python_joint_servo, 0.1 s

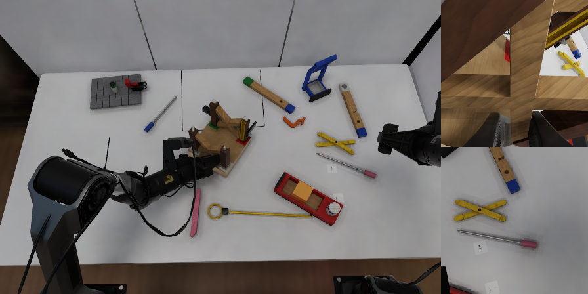R joints -12 63 -58 -2 56 5, 274 -368 271, 49 -14 -86, -27 -96 0, 98. L joints -25 120 -37 34 -59 -55, 341 31 68, 51 -78 -37, -38 -59 71, 19. Camera 1 4 861, 43 1 -90, -3 -100 -2
right.servo_j([-0.202, 1.094, -1.013, -0.040, 0.983, 0.093])
right.gripper.move(0.098)
left.servo_j([-0.428, 2.089, -0.652, 0.591, -1.022, -0.957])
left.gripper.move(0.019)

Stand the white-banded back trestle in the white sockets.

right.servo_j([-0.129, 1.400, -1.182, -0.019, 1.049, 0.159])
right.gripper.move(0.099)
left.servo_j([-0.378, 2.040, -0.582, 0.631, -1.063, -0.939])
left.gripper.move(0.018)
